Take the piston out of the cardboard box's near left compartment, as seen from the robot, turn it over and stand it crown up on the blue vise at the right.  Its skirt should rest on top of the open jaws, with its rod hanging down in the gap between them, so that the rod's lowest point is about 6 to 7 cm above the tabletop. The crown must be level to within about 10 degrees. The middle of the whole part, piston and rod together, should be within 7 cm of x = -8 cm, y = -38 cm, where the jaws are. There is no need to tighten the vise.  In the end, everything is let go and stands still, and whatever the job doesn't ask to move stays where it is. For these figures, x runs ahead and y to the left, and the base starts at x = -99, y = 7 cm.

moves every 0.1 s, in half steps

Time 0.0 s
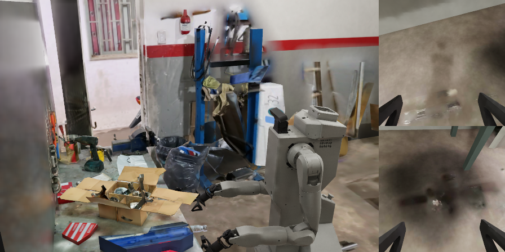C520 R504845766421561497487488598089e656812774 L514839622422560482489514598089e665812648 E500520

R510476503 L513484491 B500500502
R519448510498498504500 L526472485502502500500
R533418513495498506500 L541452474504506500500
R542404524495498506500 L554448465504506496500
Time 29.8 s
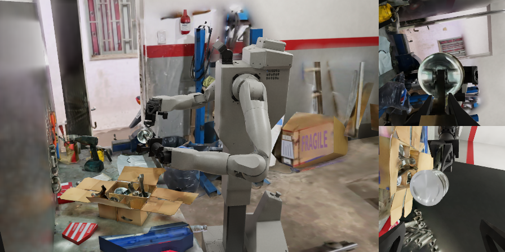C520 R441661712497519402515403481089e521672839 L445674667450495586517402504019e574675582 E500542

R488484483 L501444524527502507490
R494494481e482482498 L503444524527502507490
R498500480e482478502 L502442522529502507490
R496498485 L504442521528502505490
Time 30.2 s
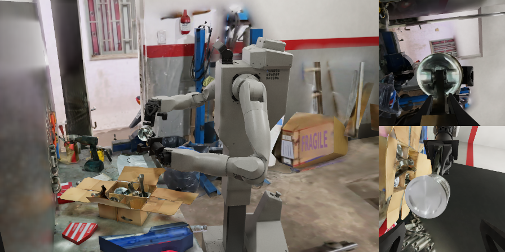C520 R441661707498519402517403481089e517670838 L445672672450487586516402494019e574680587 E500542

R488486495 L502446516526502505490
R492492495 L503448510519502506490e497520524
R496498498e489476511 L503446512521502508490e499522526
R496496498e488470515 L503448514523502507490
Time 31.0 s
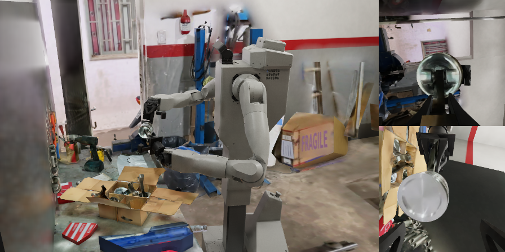C520 R439659707497519402519404481089e515667839 L445672677450480584515402485019e574686593 E500542

L504448498513500507490
L504448496513502507490
L502448496513502507490
L502456496511502507490
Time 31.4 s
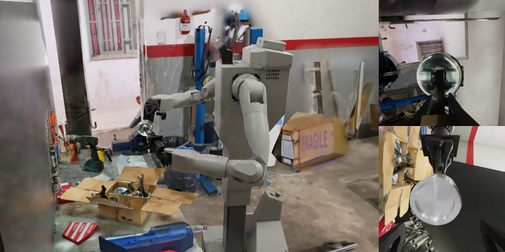C520 R440660707497519402519404481089e515667839 L445668676451475583517403481019e574686593 E500542

L500472500504500504490
L502488502
L502494502
hold
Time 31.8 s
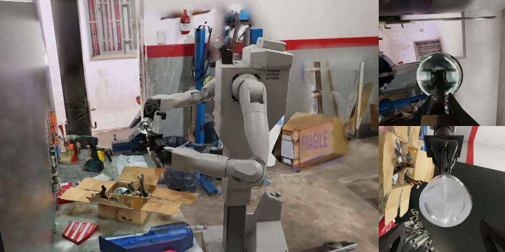C520 R439660707497519402519404481089e515667839 L445666676451473583518404480019e574686593 E500542

hold
R505498488498500500500
R510498477494502499500
R510500461494504499500
R515504451
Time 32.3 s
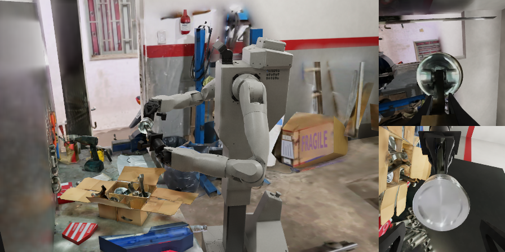C520 R440659703494516401518403483089e514668838 L445666676451473583518404480019e574686593 E500542

R514504461e488502485
R507502471e487496489
R496498479
R492488481
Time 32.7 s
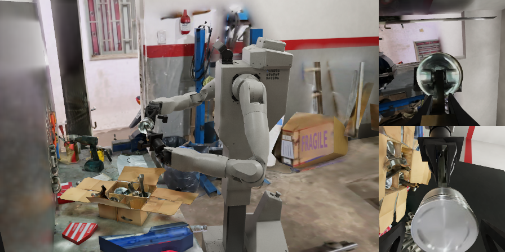C520 R441661697495516401518403483089e512670835 L445666676451473583518404480019e574686593 E500542

R496496479
R500500482
R499502488
R499500488
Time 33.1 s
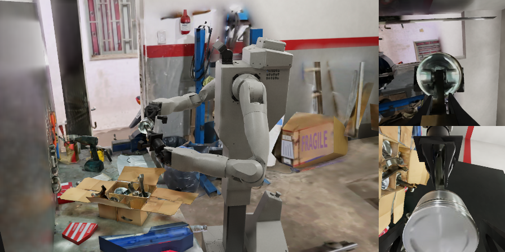C520 R441661694495515401518403484089e511671832 L445666676451473583518404480019e574686593 E500542

R497500486e488492495
R497500486e488490495
R497496492498500502460
R496492498498500502460
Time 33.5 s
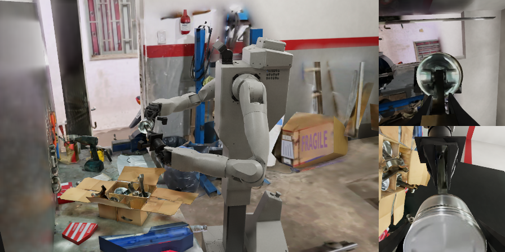C520 R441662692495516401518403483076e510670832 L445665676451473583518404480019e574686593 E500542

R498496500500500500460
R498494500500502500460
R498494500500502500460
R496496500
R496496500
R496494500
R498494500
R498496500
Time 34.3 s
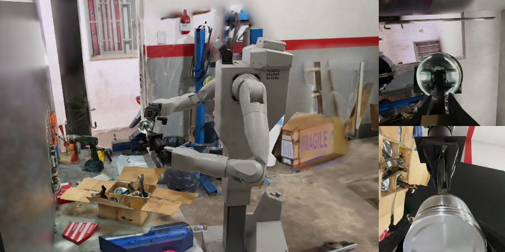C520 R441662692495516401518403483077e510670831 L445665676451473583518404480019e574686593 E500542

R498496500
R498496500
R498496500
R498496500
hold
L500498500500500500540
L500500500500500500540
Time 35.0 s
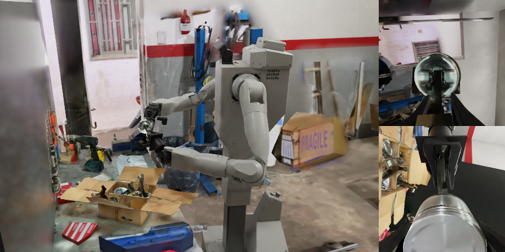C520 R441662692494517402518403482077e510670831 L445664676451471582519404478035e574686593 E500542

L500502500498500500540
R502490498 L500508504496502498521
R504484498 L502512504496502498506
R504482498494498501490 L500512502
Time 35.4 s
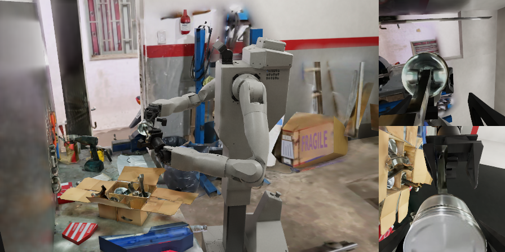C520 R440664692493519402518404480077e510670831 L445663676452471583520405478065e573686593 E500542

R504482498 L498510500
R504484498 L498508500
R509484525 L496506483
R514480554 L492508465
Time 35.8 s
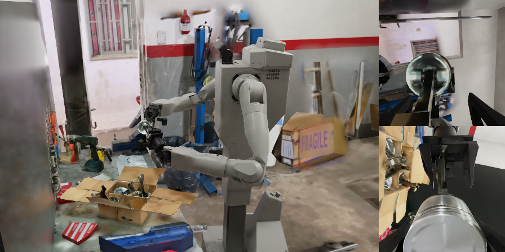C520 R442662694494516402518403483077e511669833 L445664675452471583519404478065e573686592 E500542

R514486574503502494490 L489508453
R503498583511508491490 L486506446
R502502577511510491490 L489506453
R499502568514514485490 L489508457
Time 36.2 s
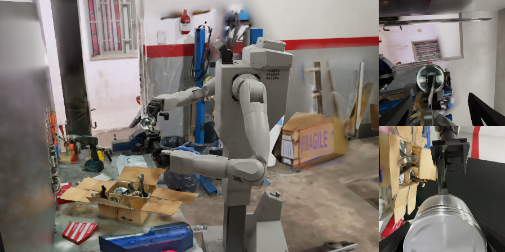C520 R442662709490523403510403476077e517662845 L443665666452472583519404478065e574683590 E500542

R495504564518520478490 L489504457
R491506561521522476490 L490502463
R488500559520520478490 L493500471
R488498555520520478490 L496498485
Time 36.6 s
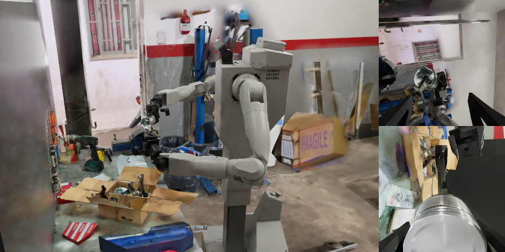C520 R441665721481540410488408462077e521653853 L442666660452472583519404478065e574682588 E500542

R488498555520520480490 L497498492e498482486
R488500555520520480490 L498496496e496480483
R488502557522520478490 L497496494
R486502557522520478490 L496496496
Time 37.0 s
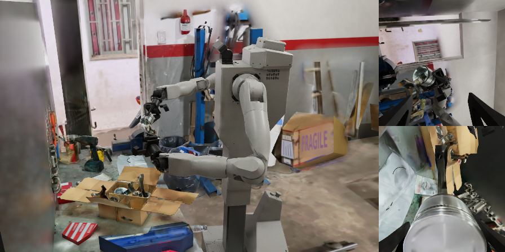C520 R439667731477554419469417453077e523647857 L442666660452472583519404479065e573680587 E500542

R488500557520520478490 L498496496
R488500557520520478490
R488502557522518478490
R486502559522518478490 Le497484490
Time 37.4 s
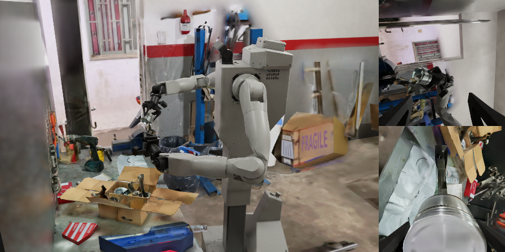C520 R437668743477571434446434448077e522642859 L442666660452471583519404478065e573680586 E500542

R481504560522520480490 Le497484488
R481504560522520478490
R485506561525520476490 L498496498
R483504561524520478490
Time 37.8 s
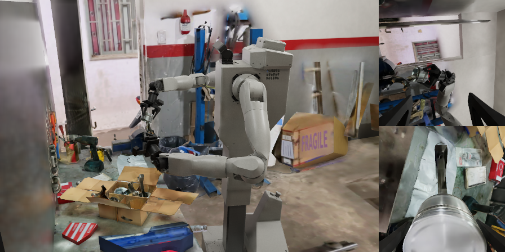C520 R435671755482584449428453449077e520640859 L442666659452472583519404478065e573678585 E500542

R483502561522520478490
R483502561523520476490
R485504561523520476490e481500488
R485504561523520476490e479498488
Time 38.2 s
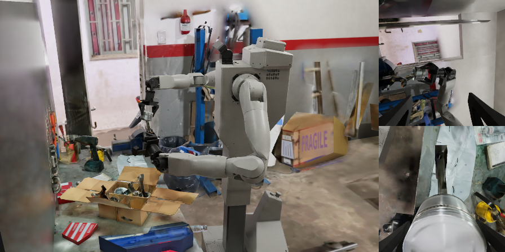C520 R433672764489592462416471454077e518639858 L441666659452472583519404479065e573678585 E500542

R488506559523520476490
R489508565525520475490 Le499488492
R487506567525520475490 Le497488492
R483512563520516482490 L498496498
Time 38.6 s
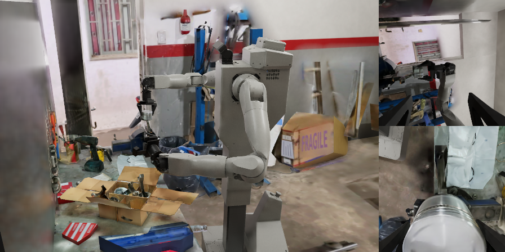C520 R430675776501598478406493466077e513638856 L442666660452472583519404479065e573677584 E500542

R486520557513510489490e497474506 L498494498
R493524550509504491490e503472510 L500496502
R499514548509504489490
R493500544507504493490
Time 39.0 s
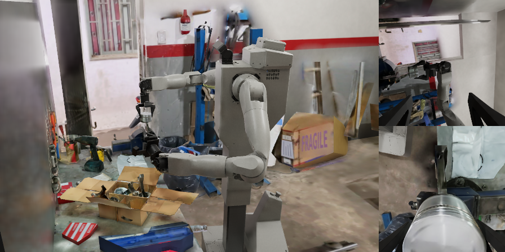C520 R428680783505598482405499470077e513635856 L441666659452472583519404479065e573677584 E500542

R495498530506502497490
R503506526505500494490
R505508525505500494490e503478508
R505512527505500494490e503474510
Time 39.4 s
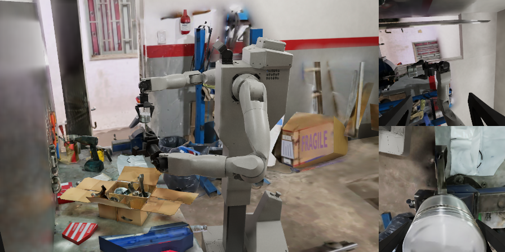C520 R427683785505598482405500470077e513634857 L441666659452472583519404479065e572677584 E500542

R503504530507500495490
R497492528
R497498526
R504502523
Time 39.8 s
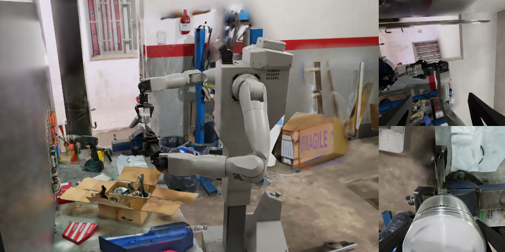C520 R426683787505598483404500471077e513633857 L441666659452472583519404479065e572677584 E500542

R508500519
R508500517504498496490
R508500515
R507500513
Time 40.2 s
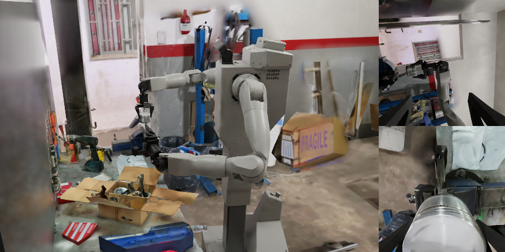C520 R426683789505599484404500470077e514632858 L441666659452472583519404479065e572677584 E500542

R505500507
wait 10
R500502500
R500506500
R502510500498498498490
